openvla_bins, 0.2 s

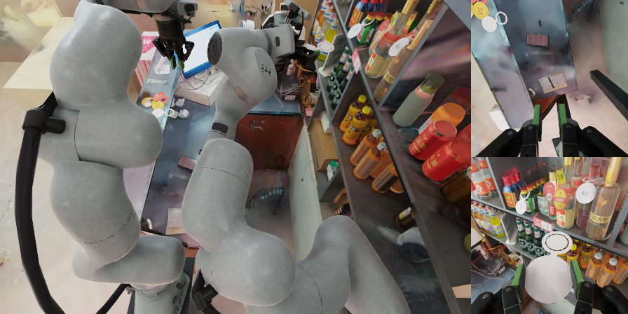R 219 -322 752, 78 -25 57, 55 70 -44, 60. L -197 -316 864, 0 56 83, 96 22 -15, 24. Camera 991, 0 -55 -83

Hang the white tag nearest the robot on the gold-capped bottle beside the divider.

149 122 118 128 140 145 57 128 128 128 128 128 128 71
